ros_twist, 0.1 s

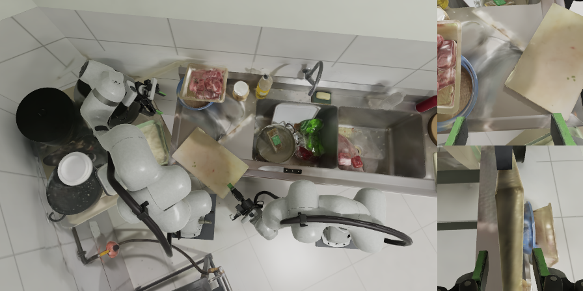R 125 177 5, 71 70 1, -2 0 100, 46. L 431 498 376, -3 -63 -77, -100 5 0, 80. Camera 17 229 1473, 22 1 -98, 6 -100 0

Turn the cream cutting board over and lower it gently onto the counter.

right_twist: {linear: {x: 0.064, y: -0.025, z: -0.002}, angular: {x: 0.00, y: 0.02, z: 0.12}}
right_gripper: {position: 0.046}
left_twist: {linear: {x: 0.000, y: 0.000, z: 0.000}, angular: {x: 0.00, y: 0.00, z: 0.00}}
left_gripper: {position: 0.080}
